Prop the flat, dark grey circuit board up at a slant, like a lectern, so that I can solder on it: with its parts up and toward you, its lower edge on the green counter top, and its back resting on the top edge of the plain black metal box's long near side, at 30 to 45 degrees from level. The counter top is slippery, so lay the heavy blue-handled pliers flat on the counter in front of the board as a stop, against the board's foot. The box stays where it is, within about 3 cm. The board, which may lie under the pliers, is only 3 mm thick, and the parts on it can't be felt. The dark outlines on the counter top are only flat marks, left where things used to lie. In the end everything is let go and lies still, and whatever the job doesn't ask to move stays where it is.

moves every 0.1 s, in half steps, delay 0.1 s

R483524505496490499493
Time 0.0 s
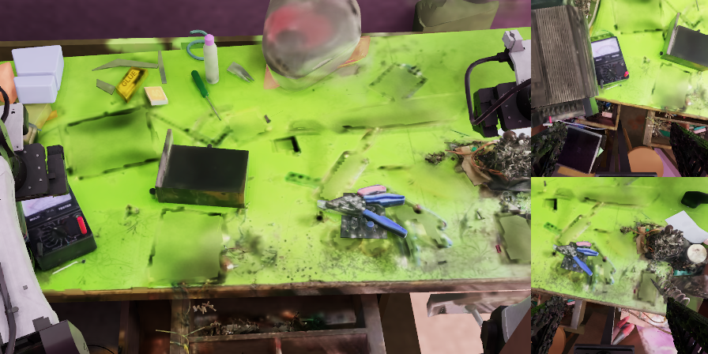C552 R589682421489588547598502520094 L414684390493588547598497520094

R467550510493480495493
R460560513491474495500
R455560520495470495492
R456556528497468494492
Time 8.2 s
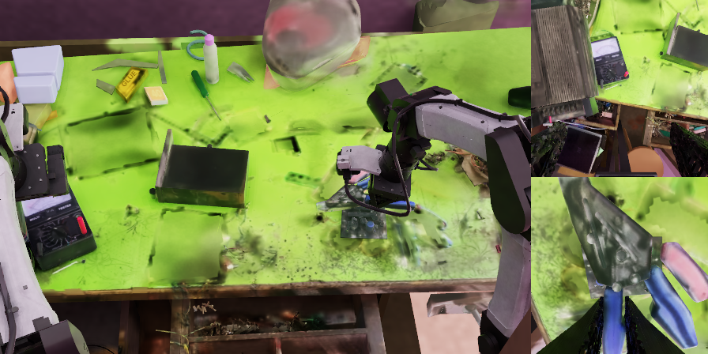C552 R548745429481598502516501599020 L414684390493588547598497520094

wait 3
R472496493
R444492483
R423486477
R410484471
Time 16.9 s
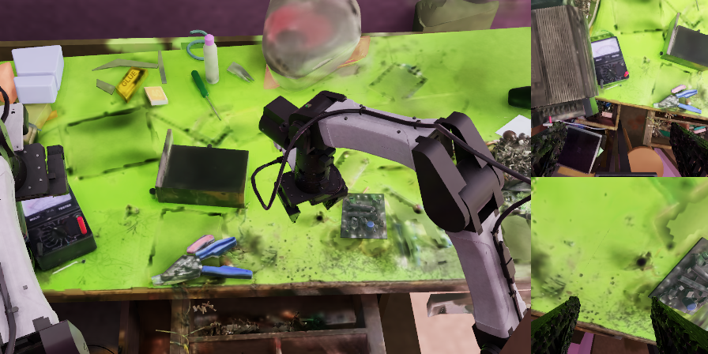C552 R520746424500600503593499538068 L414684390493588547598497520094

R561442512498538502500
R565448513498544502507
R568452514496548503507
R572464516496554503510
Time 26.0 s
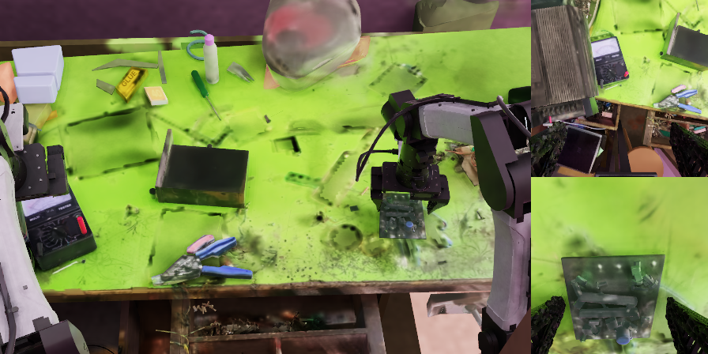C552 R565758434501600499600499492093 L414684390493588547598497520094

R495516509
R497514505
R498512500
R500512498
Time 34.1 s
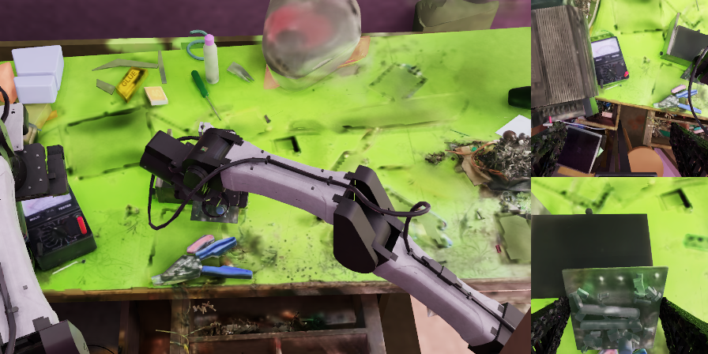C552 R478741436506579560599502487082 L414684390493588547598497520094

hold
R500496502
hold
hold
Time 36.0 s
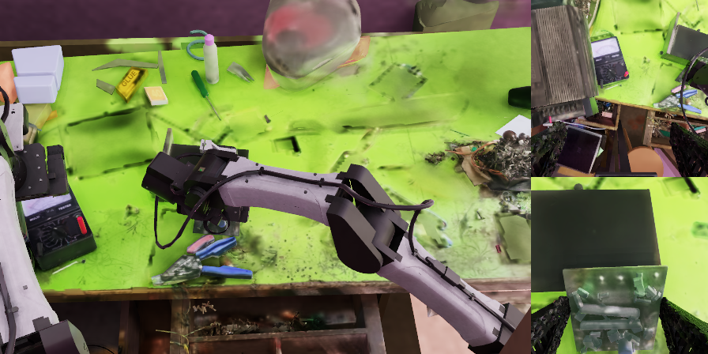C552 R478749434507577563599502486083 L414684390493588547598497520094

R494498491494498503510
R489484496497498507500
R492480499501498506500
R492480501
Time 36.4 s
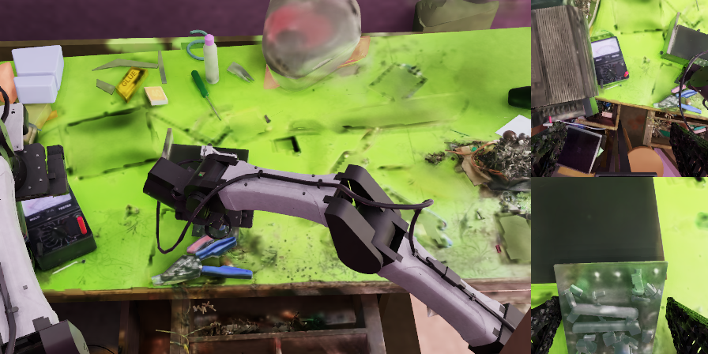C552 R478752433508579561599501487093 L414684390493588547598497520094

R493466493
R495454483
R495428460502496502500
R498404445502496500500
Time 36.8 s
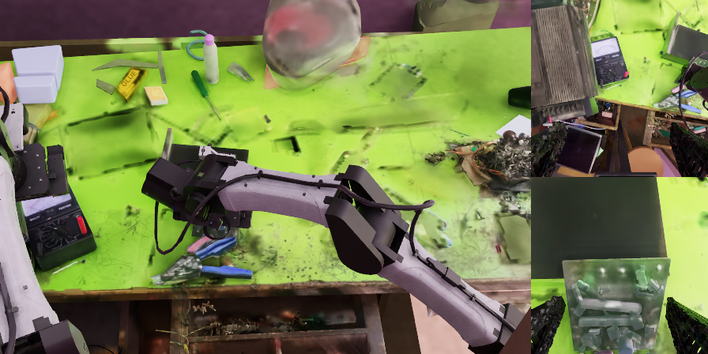C552 R477750431506579561599502488093 L414684390493588547598497520094

R526390439502496498500
R555386442501498496500
R594398457501500492500
R616416469500500490500
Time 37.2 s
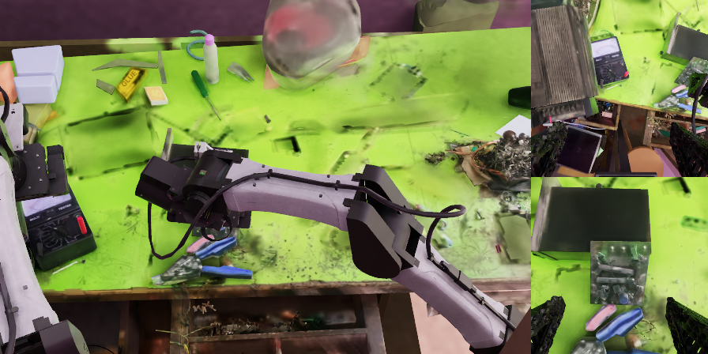C552 R478734421501579561600504493093 L414684390493588547598497520094

R624436476500500488500
R620444481500498488500
R578466492502498489500
R545486504503498491500
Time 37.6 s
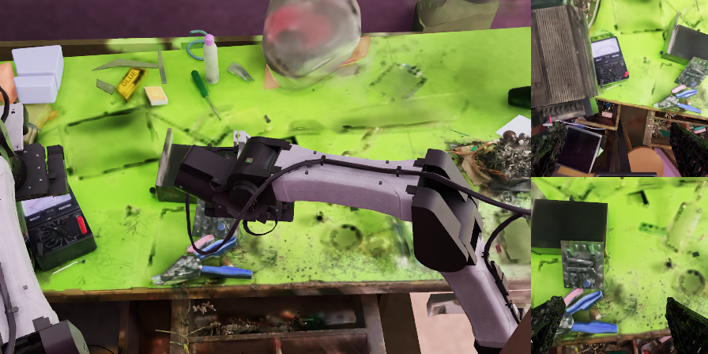C552 R495721415502579561600502494093 L414684390493588547598497520094

R522506510501500492500
R520518509500500488500
R516514511500500490500
R516512511501502492500
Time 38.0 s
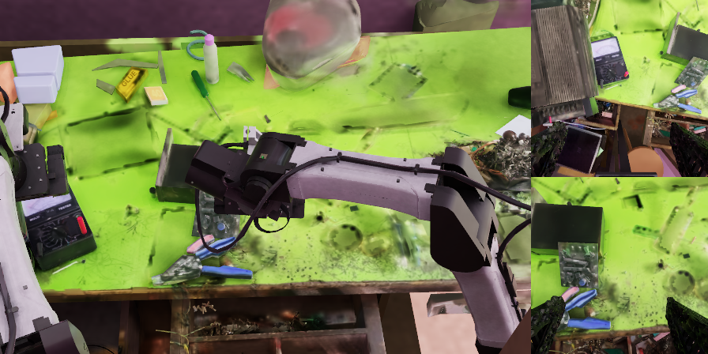C552 R498719414502579561600502495093 L414684390493588547598497520094

R514512510501502492500
R509510506501502494500
R507506503
R504506501
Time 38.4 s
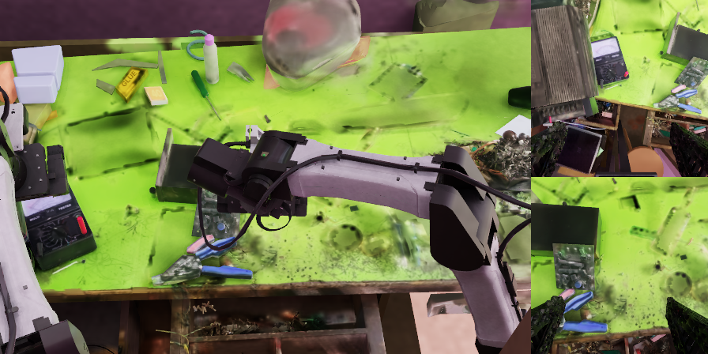C552 R499720415503579561600500495093 L414684390493588547598497520094

R504506501
R502506502
R500506500
R500506500
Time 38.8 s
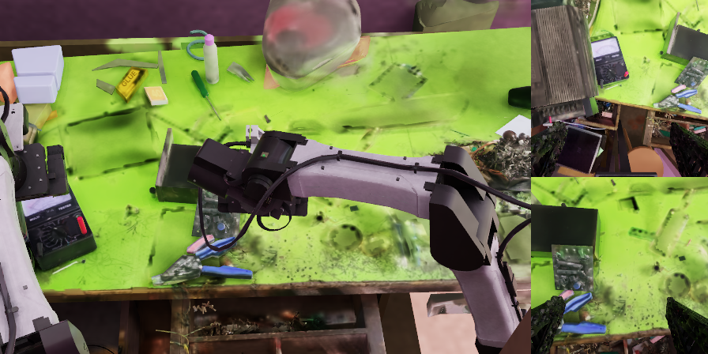C552 R499720416504579562600500494093 L414684390493588547598497520094

R498506500
R498506500
R498506500
R498506500
R498506500
R498504500
hold
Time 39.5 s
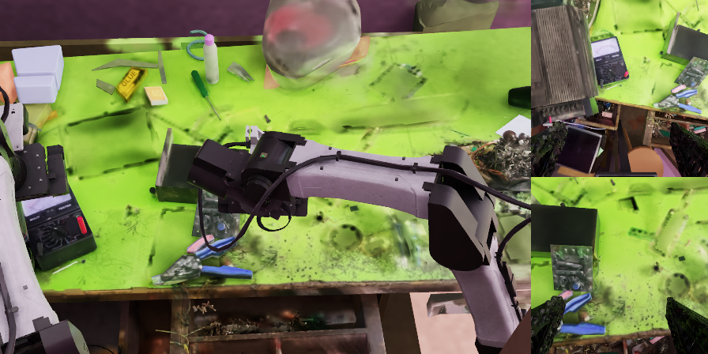C552 R499720416504579562600499494093 L414684390493588547598497520094

hold
hold
hold
hold
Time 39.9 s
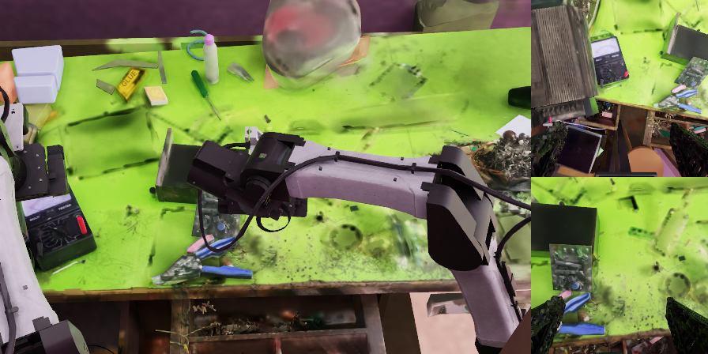C552 R499721416505579562600499494093 L414684390493588547598497520094

hold
hold
hold
hold
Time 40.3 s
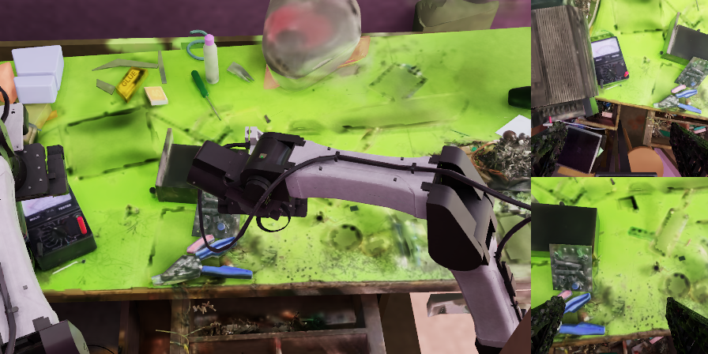C552 R499721416505579562600499494093 L414684390493588547598497520094

hold
hold
hold
hold
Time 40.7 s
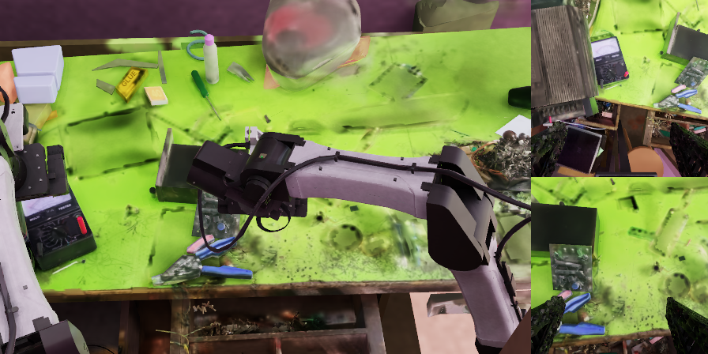C552 R499721416505579562600499494093 L414684390493588547598497520094

done
